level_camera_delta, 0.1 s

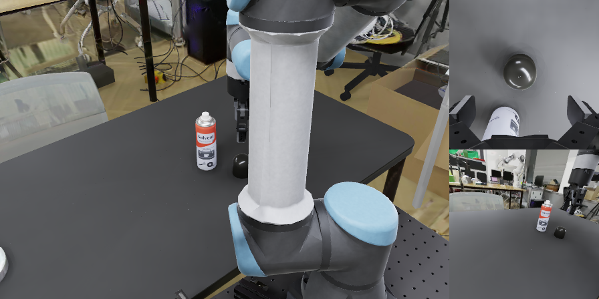R 42 635 964, 0 100 0, -2 0 -100, 85. Camera 776, 0 59 81, 100 0 0

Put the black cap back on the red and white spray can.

R503512499499507499500
